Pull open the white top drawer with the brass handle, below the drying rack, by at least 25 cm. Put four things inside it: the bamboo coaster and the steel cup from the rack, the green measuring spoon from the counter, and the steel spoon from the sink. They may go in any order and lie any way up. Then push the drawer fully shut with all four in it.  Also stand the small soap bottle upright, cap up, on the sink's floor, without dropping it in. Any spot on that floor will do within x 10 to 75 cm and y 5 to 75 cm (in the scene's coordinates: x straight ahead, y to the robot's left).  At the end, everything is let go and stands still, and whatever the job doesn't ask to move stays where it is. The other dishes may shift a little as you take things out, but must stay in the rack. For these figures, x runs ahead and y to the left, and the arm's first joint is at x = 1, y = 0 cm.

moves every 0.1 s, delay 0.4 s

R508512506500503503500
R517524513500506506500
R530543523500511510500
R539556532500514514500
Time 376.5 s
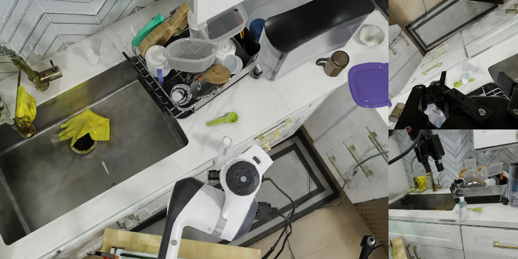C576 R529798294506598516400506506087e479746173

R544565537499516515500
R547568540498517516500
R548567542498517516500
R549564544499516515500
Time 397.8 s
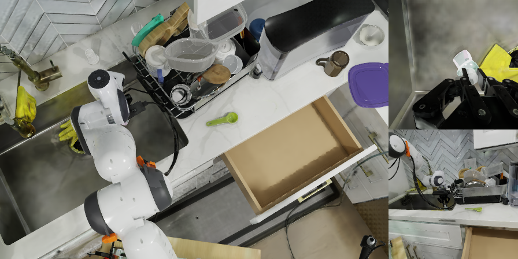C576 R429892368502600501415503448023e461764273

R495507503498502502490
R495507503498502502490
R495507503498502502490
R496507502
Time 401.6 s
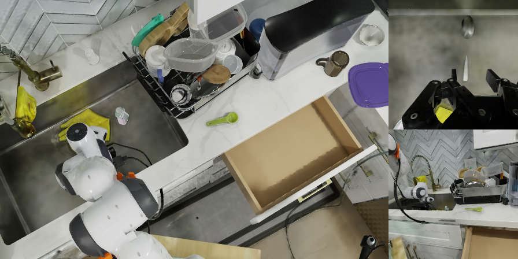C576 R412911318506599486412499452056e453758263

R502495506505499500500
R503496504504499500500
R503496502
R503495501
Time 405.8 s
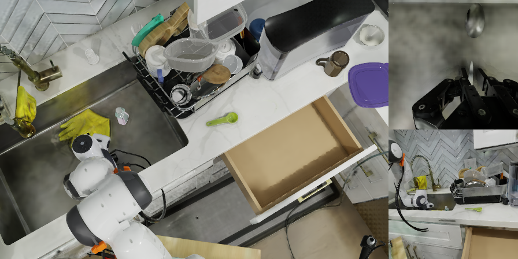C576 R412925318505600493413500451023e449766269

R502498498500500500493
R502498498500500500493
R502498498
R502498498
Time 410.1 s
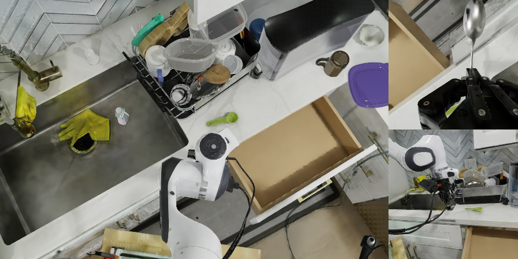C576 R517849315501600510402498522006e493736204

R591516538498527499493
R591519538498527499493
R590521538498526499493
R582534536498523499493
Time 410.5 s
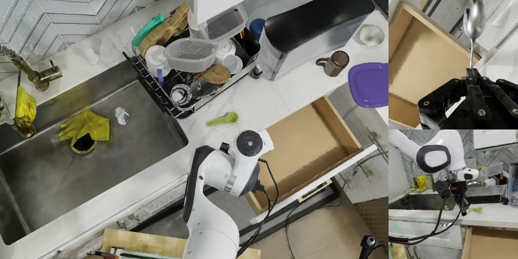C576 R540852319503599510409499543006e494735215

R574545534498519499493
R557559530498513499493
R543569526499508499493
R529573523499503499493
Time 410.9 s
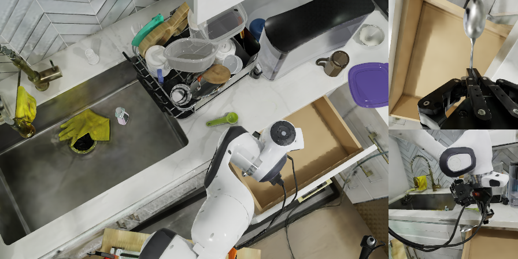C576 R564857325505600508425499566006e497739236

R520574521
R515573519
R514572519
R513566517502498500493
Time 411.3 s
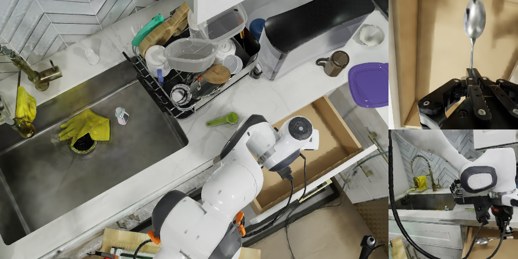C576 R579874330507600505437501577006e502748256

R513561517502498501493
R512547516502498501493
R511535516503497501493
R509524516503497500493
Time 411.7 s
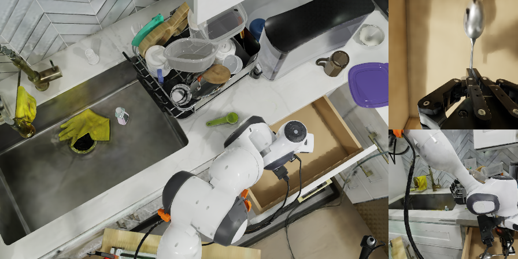C576 R582899331508600503438502578006e508761270

R507518516503497500493
R505511515503498500493
R505507514503498500493
R505505513503498501493
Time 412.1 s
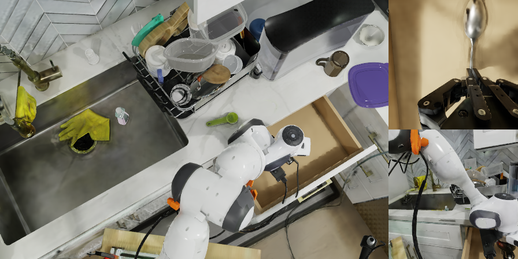C576 R583911332507600503438503578006e512769275

R505504512502498501493
R505504511502498501493
R504504511502498501493
R503503509
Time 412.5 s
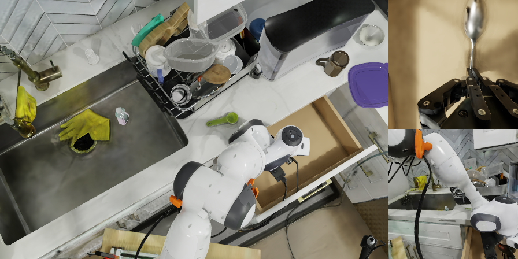C576 R584914333508600503437502578006e513771277

R502503506
R500502503
hold
hold
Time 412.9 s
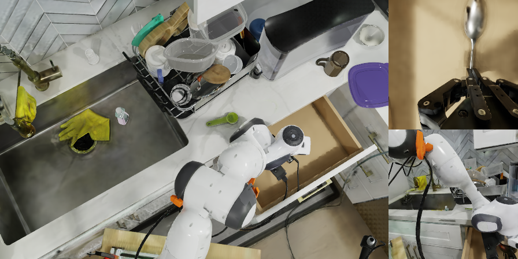C576 R585915334508600505437501577006e514772277

R498499499
R498498499
R498498499
R499498499
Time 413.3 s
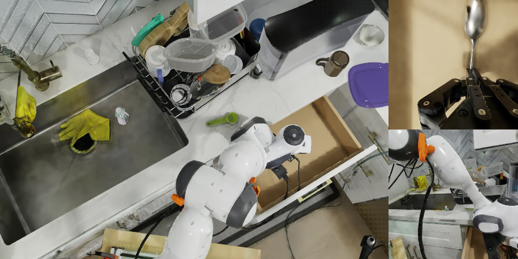C576 R585915336507600506436500577006e514773278

R499498499
R500498499
R500498499
R500496499500500500527
R500495499500500500527
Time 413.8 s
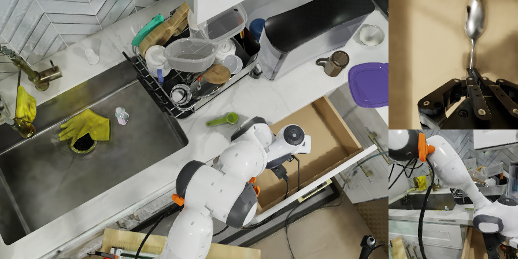C576 R585916336507600505436500577006e514773278

R500479499500500500527
R499463499500500500518
R499441498500500500509
R498424496
R494415493
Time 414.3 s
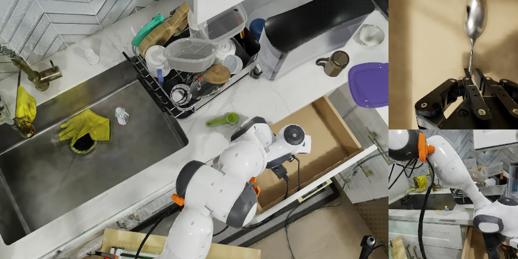C576 R585915336507600505436500577020e514773277

R490412489
R480414487
R472417487498502500500
R458422490499503501500
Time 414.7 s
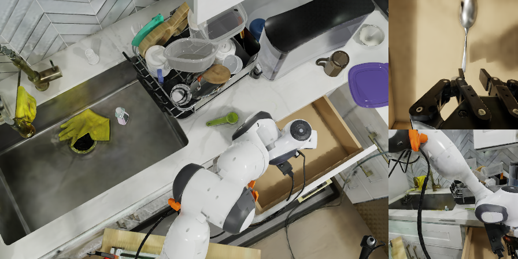C576 R587901339506600507435498576034e512766273

R447426492500504502500
R436431493500505503500
R430435493500505503500
R428438493501505503500
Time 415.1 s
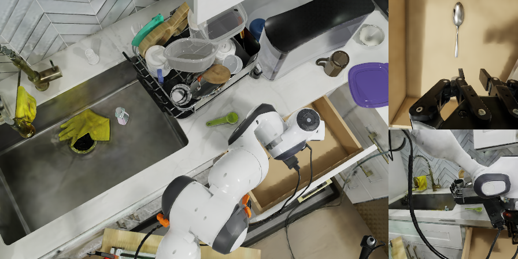C576 R584874340505600508435498576034e505753262

R429439494501505503500
R430440494501505503500
R431440495501505503500
R431442497501505503500
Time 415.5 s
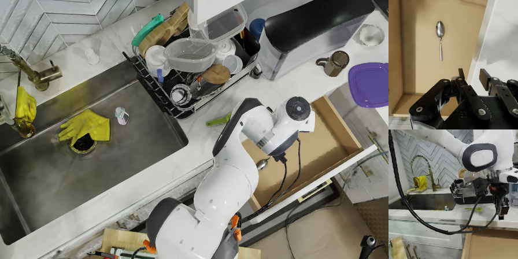C576 R567852343501600509438494578034e499743248

R431444499502505503500
R431451505501506502500
R432456510501506501500
R433466519500506501500
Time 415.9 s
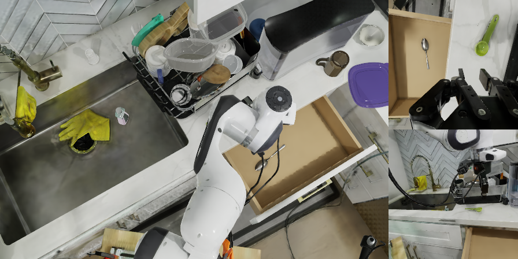C576 R546833345496599512441488580034e494738234

R435473525500506501500
R437482532500506501500
R437488538500506502500
R443494539500506502500
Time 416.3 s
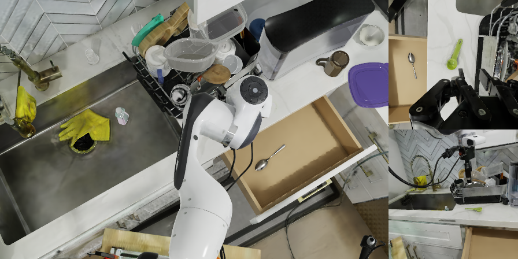C576 R523816348490598516444482581034e492735224

R448499540500505502500
R462502534500505502500
R472503529500505501500
R485503521500505501500
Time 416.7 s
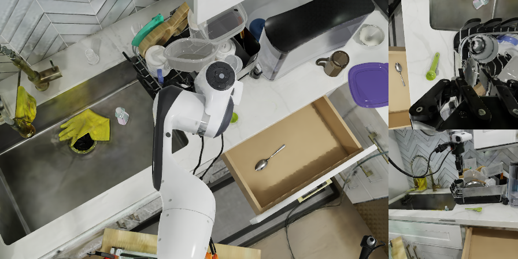C576 R502808356489598518447479582034e489735225

R494503514500504500500
R498502510500504500500
R499502507500503500500
R499503506500503500500
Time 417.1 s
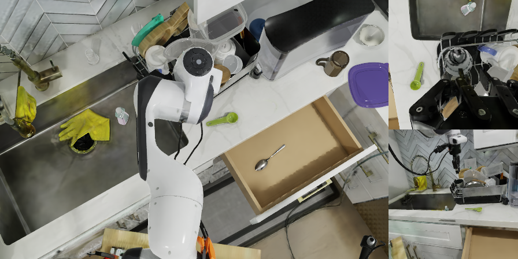C576 R490808364487597518448478583034e487736231

R499503506500503500500
R499503505
R499503505
R499502504
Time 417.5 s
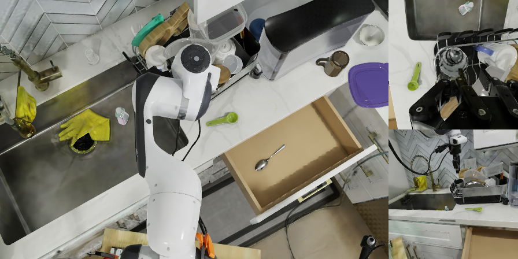C576 R489807366487597518449477583034e487737233

R500500503
R501500502
R502499501
hold
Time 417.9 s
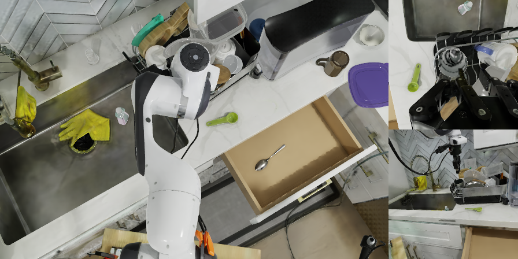C576 R488808367487598518451478584034e487737234

hold
hold
hold
hold
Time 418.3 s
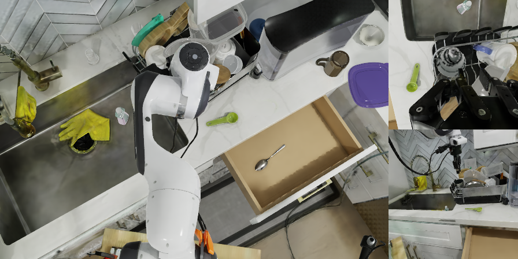C576 R488808367487597519451478584034e487737234

R496513500500495500500
R492526501499490501500
R491535503499489501500
R491540504500491501500
R493536504500494501500
R494530502500496501500
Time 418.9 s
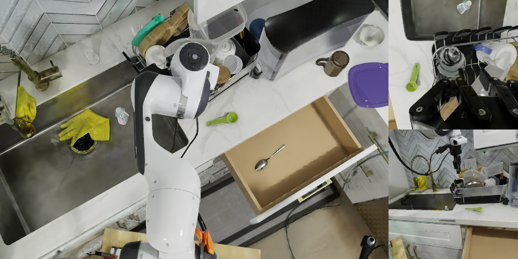C576 R488809368487597518450478584034e487737235

R495519499500497501500
R497510498
R497504497
R498502496
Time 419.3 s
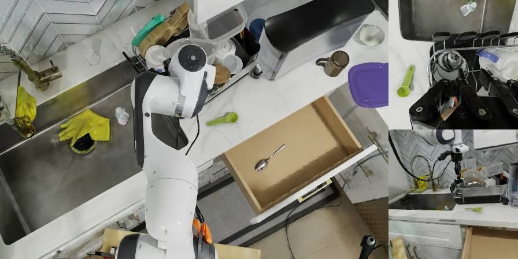C576 R486819369486598517444478580034e486738239

R498502496
R498502496
R498501496
R499501496
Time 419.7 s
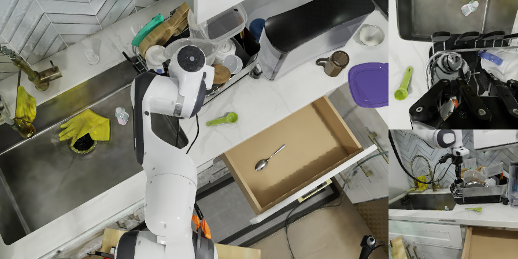C576 R485822370486598516444479580034e486739240

R500500496
R500499497
R500498498
R500498499
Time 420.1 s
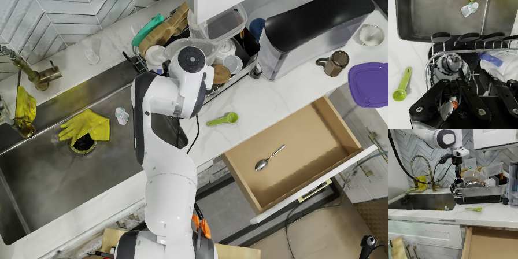C576 R485823370485598516443478579034e486739240

hold
hold
hold
hold
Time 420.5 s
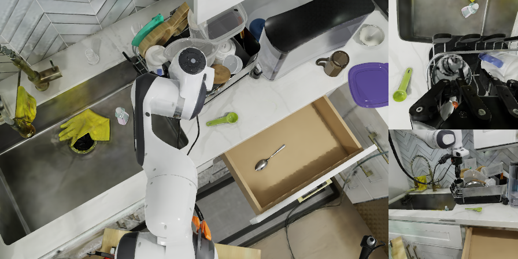C576 R485823369485597516442478579034e486738240

R500502501500500500466
R500504501500501500466
R500504501500501500468
R500503502500500500478
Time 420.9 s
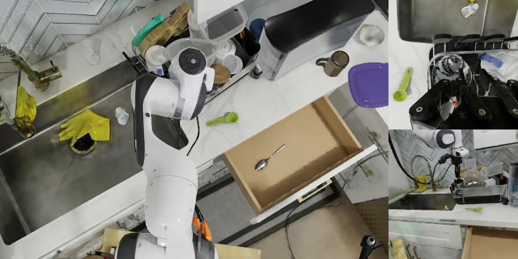C576 R485823369485597516442478579034e486738239

R500502502500500500487
R499501502500500500495
R502486499500500500495
R504471496500500500495
